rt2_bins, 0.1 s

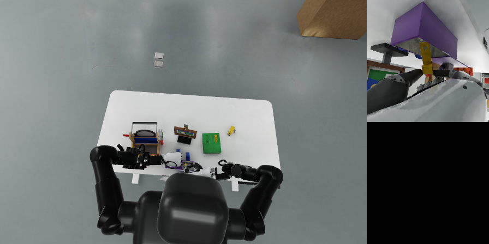R 277 -19 73, 61 55 -57, -73 68 -11, 15, tips -19 120 199, -20 162 220, -32 110 174, -53 115 167, -72 125 156. L 286 57 57, -5 4 -100, 4 -100 -4, 25, tips 30 114 189, 33 175 200, 39 126 148, 60 131 142, 82 134 135. Camera 37 5 1247, 41 0 -91, 4 -100 1

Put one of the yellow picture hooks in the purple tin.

0 129 128 124 128 129 127 255 128 128 128 128 128 128 128 128 128 128 128 128 128 128 128 128 128 128 128 128 128 254 128 128 128 128 128 128 128 128 128 128 128 128 128 128 128
